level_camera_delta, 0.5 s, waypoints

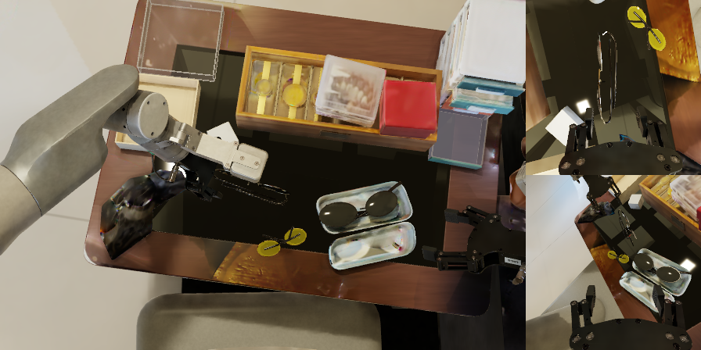R 243 931 103, -80 54 25, 54 46 71, 69. L -67 1072 213, 40 91 -14, -33 -1 -95, 51. Camera 1157, 0 98 19, 100 0 0

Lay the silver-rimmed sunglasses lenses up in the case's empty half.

R500500500500500500501 L518550504501505500501
